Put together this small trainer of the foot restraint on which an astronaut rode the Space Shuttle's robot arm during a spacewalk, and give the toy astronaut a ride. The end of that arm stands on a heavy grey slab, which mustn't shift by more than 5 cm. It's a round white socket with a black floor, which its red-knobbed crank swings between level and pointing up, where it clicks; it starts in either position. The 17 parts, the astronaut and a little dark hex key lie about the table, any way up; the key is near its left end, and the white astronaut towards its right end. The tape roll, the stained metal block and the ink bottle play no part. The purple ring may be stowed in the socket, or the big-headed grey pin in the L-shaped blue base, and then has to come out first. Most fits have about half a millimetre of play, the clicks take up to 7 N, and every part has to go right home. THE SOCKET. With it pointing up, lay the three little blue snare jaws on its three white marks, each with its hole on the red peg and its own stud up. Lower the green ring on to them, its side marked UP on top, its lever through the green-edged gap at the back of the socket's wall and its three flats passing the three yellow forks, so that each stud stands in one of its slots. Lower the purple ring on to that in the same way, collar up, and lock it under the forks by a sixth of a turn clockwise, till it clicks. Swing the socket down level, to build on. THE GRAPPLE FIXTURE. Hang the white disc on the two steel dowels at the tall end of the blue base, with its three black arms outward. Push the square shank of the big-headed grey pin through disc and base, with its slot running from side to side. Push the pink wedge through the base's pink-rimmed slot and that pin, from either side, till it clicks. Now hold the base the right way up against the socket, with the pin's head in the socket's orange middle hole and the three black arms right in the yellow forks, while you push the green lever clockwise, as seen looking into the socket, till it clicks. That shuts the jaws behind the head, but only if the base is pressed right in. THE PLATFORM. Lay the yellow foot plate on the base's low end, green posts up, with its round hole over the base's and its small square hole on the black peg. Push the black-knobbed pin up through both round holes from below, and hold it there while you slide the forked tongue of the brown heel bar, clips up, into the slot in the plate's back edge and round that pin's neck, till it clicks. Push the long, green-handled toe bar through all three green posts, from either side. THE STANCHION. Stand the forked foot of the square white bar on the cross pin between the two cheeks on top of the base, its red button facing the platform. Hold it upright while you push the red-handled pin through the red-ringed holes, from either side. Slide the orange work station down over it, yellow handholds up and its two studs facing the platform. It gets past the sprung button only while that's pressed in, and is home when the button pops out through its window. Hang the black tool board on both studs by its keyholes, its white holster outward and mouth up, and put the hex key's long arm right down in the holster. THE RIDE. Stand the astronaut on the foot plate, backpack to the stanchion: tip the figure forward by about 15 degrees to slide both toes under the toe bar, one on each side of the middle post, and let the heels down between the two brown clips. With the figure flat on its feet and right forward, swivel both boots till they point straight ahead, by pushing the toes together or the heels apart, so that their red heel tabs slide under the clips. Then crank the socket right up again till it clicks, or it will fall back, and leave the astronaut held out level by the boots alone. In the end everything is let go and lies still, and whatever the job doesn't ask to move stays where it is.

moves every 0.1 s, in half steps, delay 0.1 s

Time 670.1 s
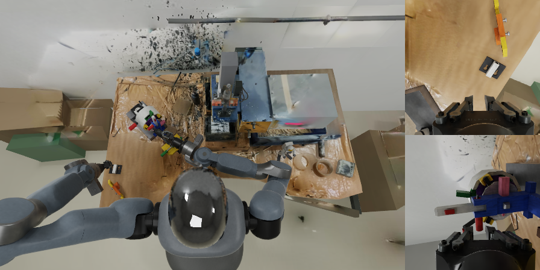C569 R437768359414512550506599486022e590763298 L384778316494592538410512458022e394631241

L498510470490492501500
L498508472490494501500
L498506478494494500500
L500506478494494500500
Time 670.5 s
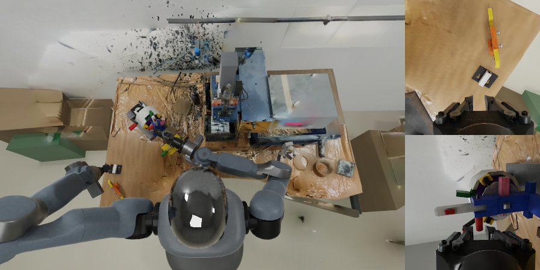C569 R437768359414512550506599486022e590763298 L383780311492594533412508453022e395630242

L500508472492494501500
L502510470490494501500
L502510470490492501500
L502508474492494499500
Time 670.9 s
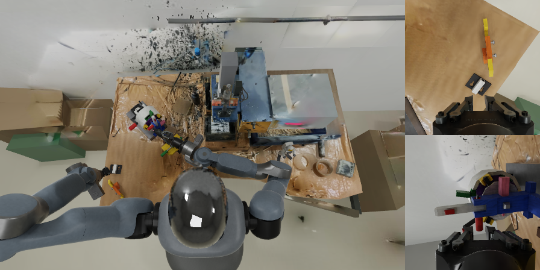C569 R437768359414512550506599486022e590763298 L382782305489596526415504447022e396629244

L500508476494494498500
L498506476494494500500
L499504482494496500500e507494513
L503508488
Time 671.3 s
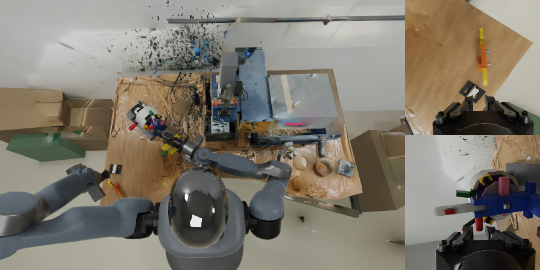C569 R437768359414512550506599486022e590763298 L382783301488597522417502444022e396629245

L501512492498498500500
L501514492498496500500
L501514492496496500500
L503512492
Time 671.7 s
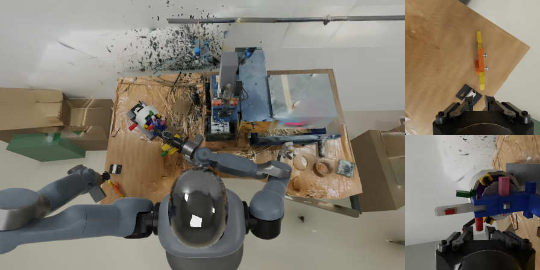C569 R437768359414512550506599486022e590763298 L381786299487597519418501442022e395629247

L502510496
L500508494498498500500
L500508494
L500508498498498500500
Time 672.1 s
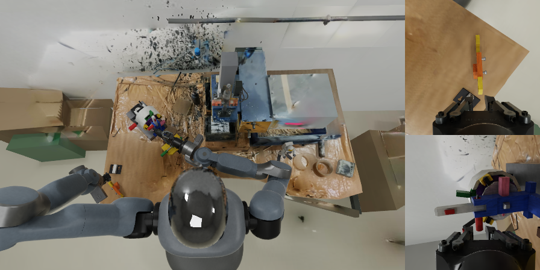C569 R437768359414512550506599486022e590763298 L381788298487598518419500441022e393631249

L500508496
L500506498
L500508496498500498500
L500508496
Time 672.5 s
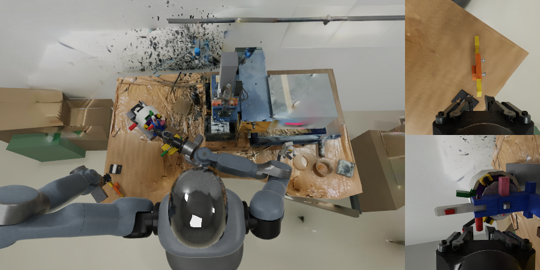C569 R437768359414512550506599486022e590763298 L381790296487598516419499441022e392632250

L500508496498498500500
L502508496
L502508496
L502506496498498500500
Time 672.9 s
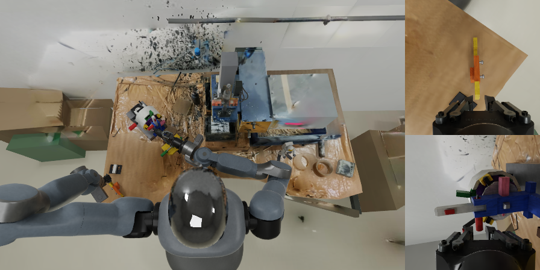C569 R437768359414512550506599486022e590763298 L380791296486598515420498440022e391633251

L502502498
L502500502
hold
hold
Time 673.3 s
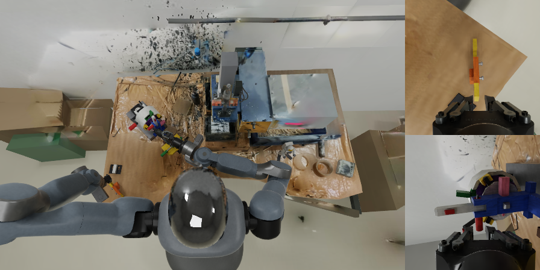C569 R437768359414512550506599486022e590763298 L380791295486598514420497439022e390633251

L502508502
L502518504500498498500
L502520504
L498516504502496500500
L500514504
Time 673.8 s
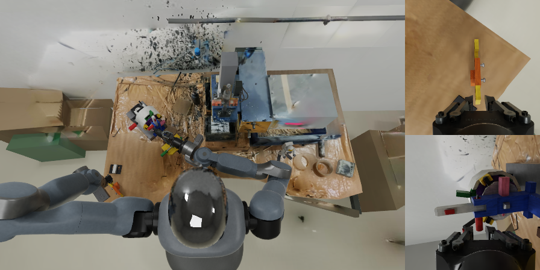C569 R437768359414512550506599486022e590763298 L381795296487598514421498438022e387636252

L500514502
L498512502
L496510504
L498510502
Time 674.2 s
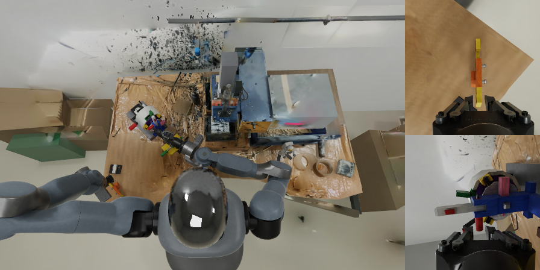C569 R437768359414512550506599486022e590763298 L381797296487598514422498438022e385639253

L498510502
L498508502
L498508504
L498508504
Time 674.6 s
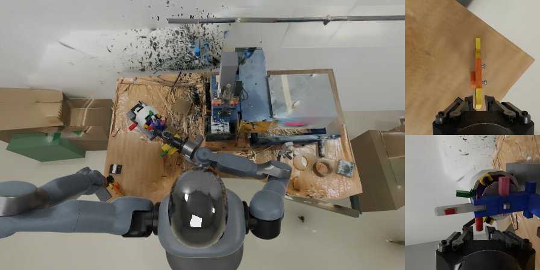C569 R437768359414512550506599486022e590763298 L381800296487598514422498437022e383641254

L498508502
L498506502
L498508502
L498508504
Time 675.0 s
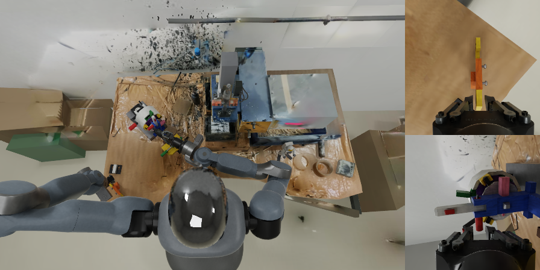C569 R437768359414512550506599486022e590763298 L380801296487598514422498438022e382642254

L498508504
L498506504
L498506502
L498504502
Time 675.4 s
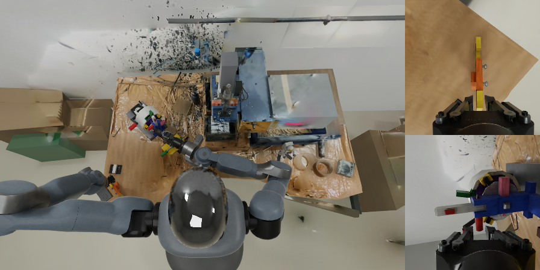C569 R437768359414512550506599486022e590763298 L380803297487598514422498438022e380644255

hold
hold
hold
L498500502500498502478
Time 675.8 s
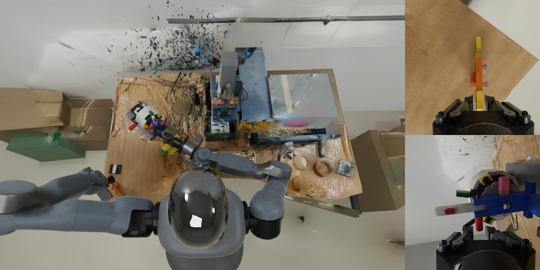C569 R437768359414512550506599486022e590763298 L380803297487598514422498438022e380644255

L500500502500498500478
L504500500500500498487
L502500500500500500491
L500500500500500500491
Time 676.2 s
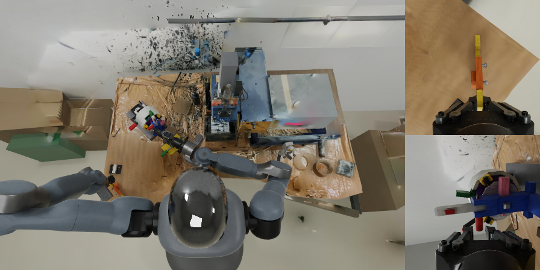C569 R437768359414512550506599486022e590763298 L380803297486598514422498437009e380644255

L500500500500500500491
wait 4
R508502495502500498500 L502488502500498500491
R513502489502498494500 L504476506500496498491
R519504486501498492500 L507470510
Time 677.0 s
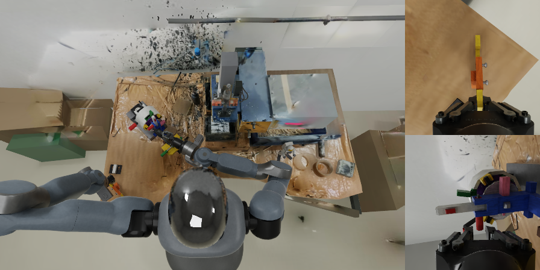C569 R438768358414514549508599486022e591762298 L380801297487598513423498436009e381643254

R519498488503498492500 L507470512502496498491
R519498486501498492500 L509472509502494498491
R519498486502498494500 L507470510500496498491
R517498487504498494500 L507472508500496498491
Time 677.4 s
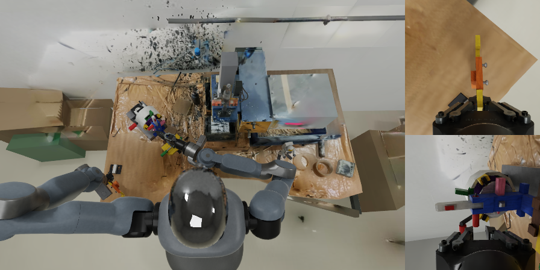C569 R442768355414517548513598487022e595760298 L382795298488598513425500433009e385638252

R519502485503498492500 L509476513502492496491
R521500484503498492500 L515480517502490494491
R523500482503498490500 L514480521502490494491
R523500482503498490500e519492490 L512478521500488496491
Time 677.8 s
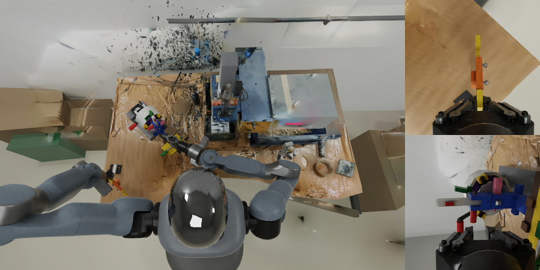C569 R445768352414521547518598489022e598757298 L384792301490599513429502429009e387636250

R523496482503498492500e519492488 L512478521500488496491
R519500486 L509484517502492496491
R519500486502500494500 L507484517502492496491
R521502484501498490500 L512482519502490496491
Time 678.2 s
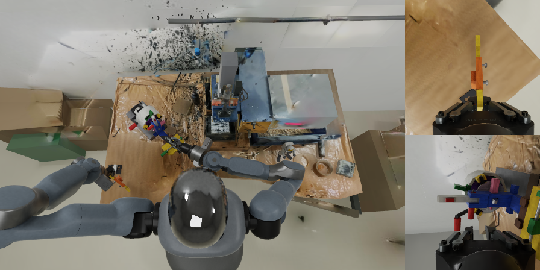C569 R449768349415525547524597491022e602756297 L387788304493599512435505424009e388635249

R523498482503498490500 L512480523502490496491
R523496482503498492500 L512480519502488494491
R523500480501498492500 L512478521502488494491
R517500487502498494500 L507484517500492496491
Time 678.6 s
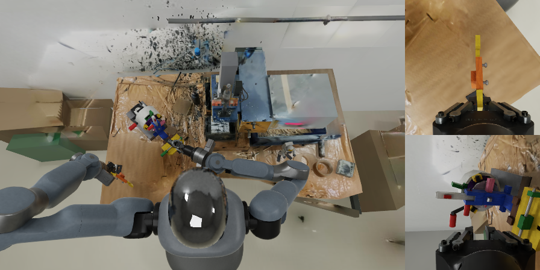C569 R454768345417531546531595493022e606753296 L390784308497599512444508418009e389634248

R508498493 L507484517502492498491
L509482517502490496491
L514480519502488494491
L514480521500488494491
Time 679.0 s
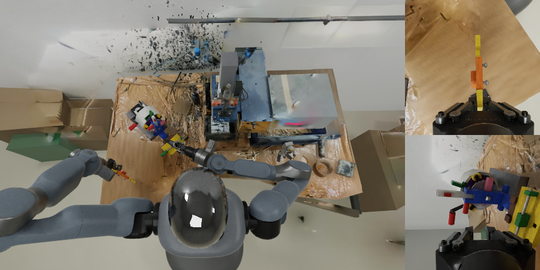C569 R455768344417531546532595493022e607751296 L392781310499599512449510415009e390634247

L512480521500488496491
L507484517502492498491
L507486513502492496491
L511482517500490494491
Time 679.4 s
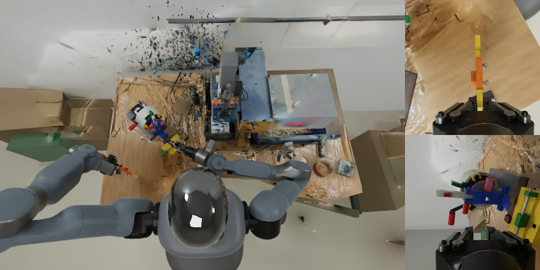C569 R455768344417531546532595494022e607751296 L395778314502599513457512411009e390633247

L512478521502488496491
L512480521502488496491
L514480519500488494491
L509484517502492496491
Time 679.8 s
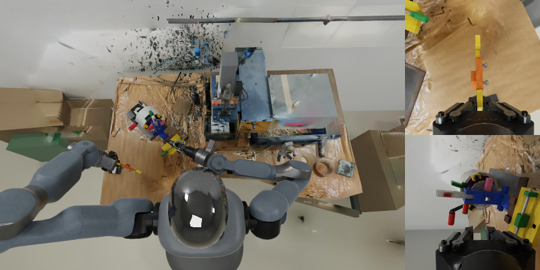C569 R455768344417531546532595494022e607751296 L398775317505599513465514407009e391633246

L507484515502492498491
L511482517502490496491
L514480521502488494491
L512480521502488494491
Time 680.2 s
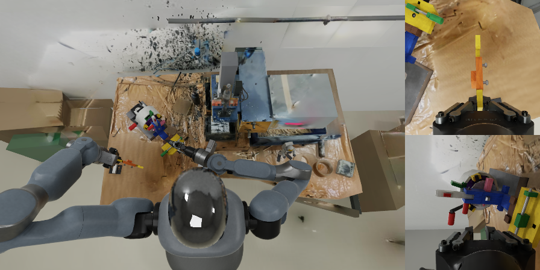C569 R455768344417531546532595494022e607751296 L401772320507599514472515405009e391632246

L512478521500488496491
L507482517500492498491
L507486515502492496491
L511484515502490494491
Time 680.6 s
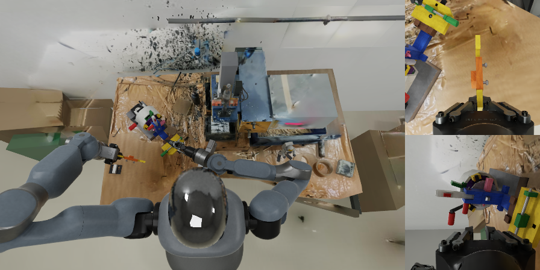C569 R455768344417531546532595494022e607751296 L403768324510598515480517403009e392632246

L514480519502488494491
L514478523502488496491
L512480521500488496491
L509484515500492496491
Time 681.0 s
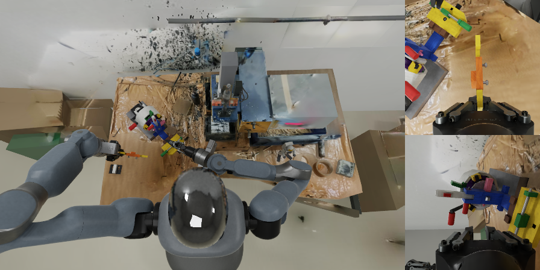C569 R455768344417531546532595494022e607751296 L407764328513598516490518402009e392632246

L509486513500492496491
L511484517502490494491
L512480519502488494491
L514480519500488496491
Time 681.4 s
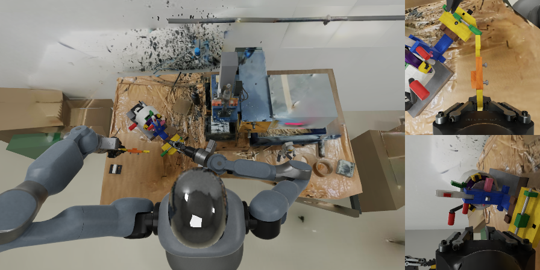C569 R455768344417531546532595494022e607751296 L409761330516597517497518402009e392632246

L514478521502488496491
L509486515502492496491
L509486515500492496491
L514482519500488494491
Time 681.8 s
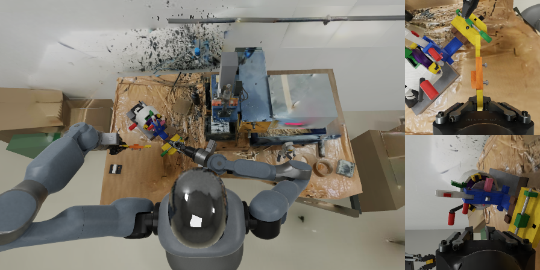C569 R455768344417531546532595494022e607751296 L411758333517597519505518402009e392632246

L514480519502488494491
L513480517502488494491
L514480519502488494491
L509484517502492496491
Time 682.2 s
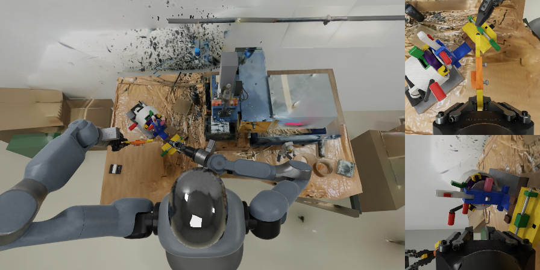C569 R455768344417531546532595494022e607751296 L415755337520596521515518403009e392632246

L511484515500492496491
L513482517500490496491
L514480519500488496491
L514480519502488494491
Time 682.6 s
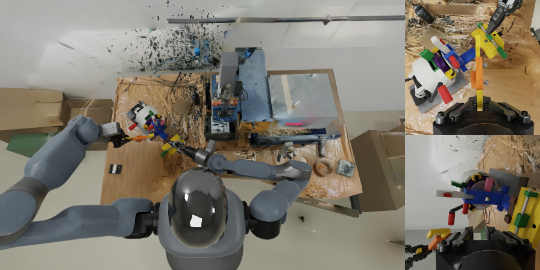C569 R455768344417531546532595494022e607751296 L418751341522595523524517405009e393631247

L514482519502490494491
L511486515502492496491
L511484517502490496491
L513482517500488494491
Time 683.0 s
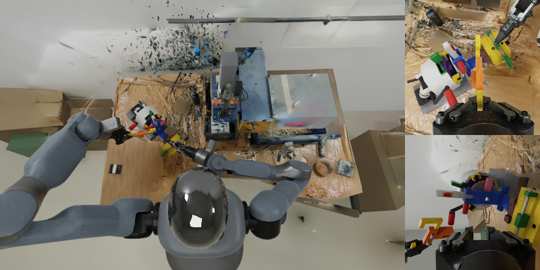C569 R455768344417531546532595494022e607751296 L420748343524594525531517406009e393631247

L514480521500488494491
L514482521502490496491
L514482519502490496491
L511486515500492496491
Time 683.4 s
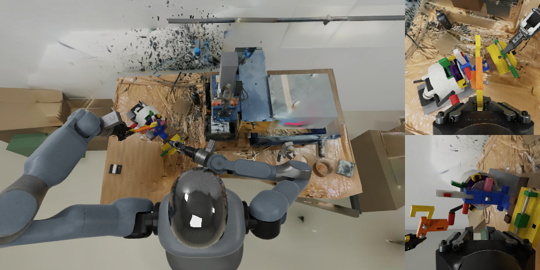C569 R455768344417531546532595494022e607751296 L423744347526593527540516410009e393631248

L509486515500490496491
L511482517502488494491
L514480521502488494491
L514478521502488494491
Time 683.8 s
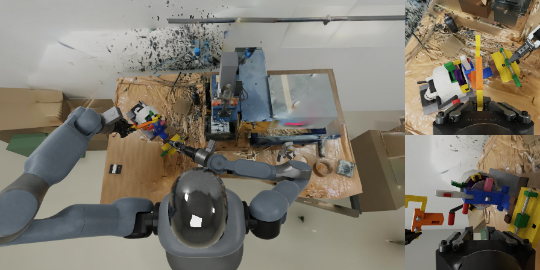C569 R455768344417531546532595494022e607751296 L425741350527592529547514413009e393631248

L514480521502488496491
L511486515502492498491
L511488515500494496491
L511486515500492494491
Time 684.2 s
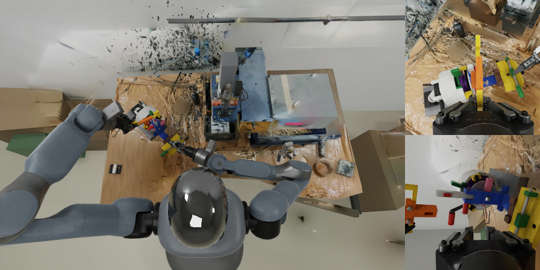C569 R455768344417531546532595494022e607751296 L428738353528591532553513416009e394630248

L509484515502490496491e519484507
L509486513502490498491e525480506
L507490512500492498491
L509494509500494496491
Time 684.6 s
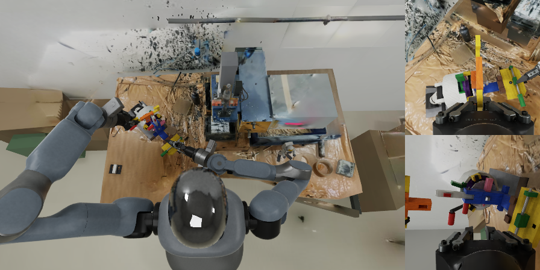C569 R455768344417531546532595494022e607751296 L430735356528590534560511421009e397628250

L507492512
L507492510500496498491e521484508
L507490510500494498491e527480508
L500496506
